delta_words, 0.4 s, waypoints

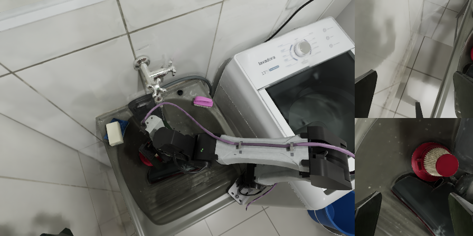R -76 668 166, -68 66 32, 54 16 83, 76. L -265 464 -97, -60 54 59, 70 0 72, 87. Camera 781, 0 92 39, 100 0 0

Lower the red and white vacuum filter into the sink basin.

R right 17 down 6 near 4 cw 1 tipright 3 open 1 L right 0 tipaway 0
